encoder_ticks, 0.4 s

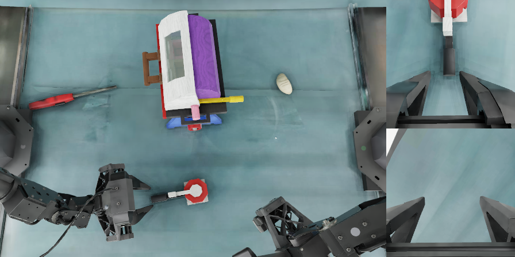R joints 32 0 22 1 58 -2, -198 -149 136, -9 15 -98, 85 53 1, 64. L joints -32 10 49 100 28 -134, -111 104 28, 13 -69 -71, -98 -17 -1, 34. Camera -155 2 783, 26 0 -97, 1 -100 0
2413,2053,2295,2056,2705,2027,64,1679,2164,2610,3180,2367,528,34

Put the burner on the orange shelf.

2413,2053,2295,2056,2705,2028,65,1694,2196,2585,3229,2363,486,33
